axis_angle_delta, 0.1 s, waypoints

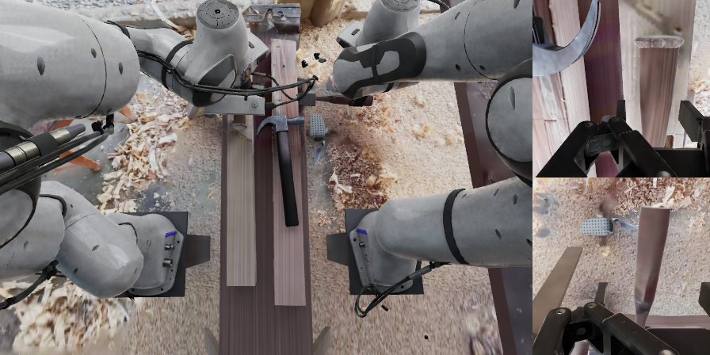R 417 -259 72, -1 -1 -100, -100 4 1, 89. L 362 63 117, 1 -1 -100, 5 100 -1, 58. Camera -11 -13 888, 21 1 -98, -1 -100 -1

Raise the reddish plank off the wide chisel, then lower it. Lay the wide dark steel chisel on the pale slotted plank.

right position: 0.1 0.0 0.1; rotation: -0.21 0.20 -0.96 0.2
left position: 0.8 -0.4 5.4; rotation: 0.60 0.80 -0.05 0.8
